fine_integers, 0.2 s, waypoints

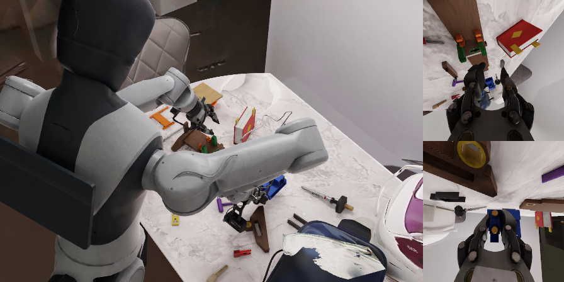R 365 -288 65, 59 -18 -79, 25 97 -3, 19. L 497 -32 139, 39 -38 -84, 85 -19 48, 29. Camera -613 -669 1398, 60 35 -72, 50 -87 0
36506,-28799,6473,3054,24659,-1466,1945,49747,-3178,13936,20708,15306,1220,2914

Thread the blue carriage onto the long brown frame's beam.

36865,-28810,6707,3069,24577,-1474,0,50391,-2466,11633,21988,17714,-387,2982
